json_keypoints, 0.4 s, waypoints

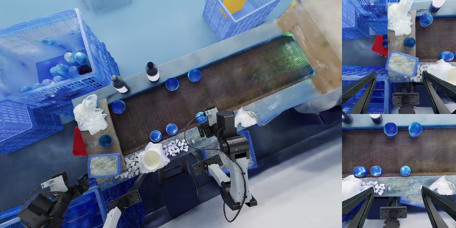R 280 -353 325, 44 -1 -90, -1 -100 0, 97. L 272 351 337, 49 1 -87, -1 -100 -1, 95. Camera 293 -151 1026, 14 -6 -99, -38 -92 0
{"right": {"points": [227.4, -352.0, 432.2, 281.0, -294.3, 324.3, 280.0, -411.6, 324.9]}, "left": {"points": [213.9, 349.7, 442.2, 272.1, 293.1, 336.7, 272.8, 408.4, 338.2]}}

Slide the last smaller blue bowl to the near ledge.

{"right": {"points": [219.3, -349.1, 438.8, 272.7, -289.1, 331.8, 275.3, -407.1, 332.1]}, "left": {"points": [214.2, 350.5, 442.4, 271.5, 293.0, 336.9, 272.9, 408.6, 337.9]}}
